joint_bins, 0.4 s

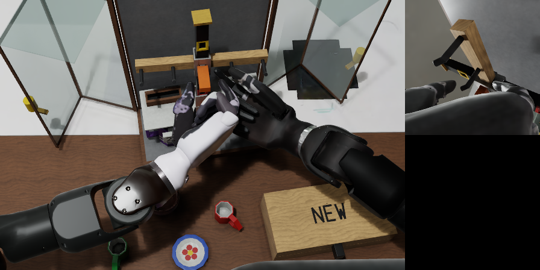R joints -53 -29 52 11 126 6 -22, 542 19 220, 54 55 64, 50 40 -76, 46, tips -26 84 165, -28 151 172, -36 102 114, -47 103 106, -63 105 95. L joints -54 36 -70 -12 131 5 -18, 519 52 215, 98 16 9, 17 -98 -10, 37, tips 15 102 155, 13 163 153, 27 113 100, 43 111 100, 65 111 101. Camera 97 54 858, 46 0 -89, 1 -100 0

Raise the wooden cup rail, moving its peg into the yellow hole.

121 130 129 135 132 129 128 123 128 128 128 128 128 128 128 128 128 128 128 128 128 128 128 128 128 127 128 128 127 128 103 128 128 128 128 128 128 128 128 128 128 128 128 128 128 128
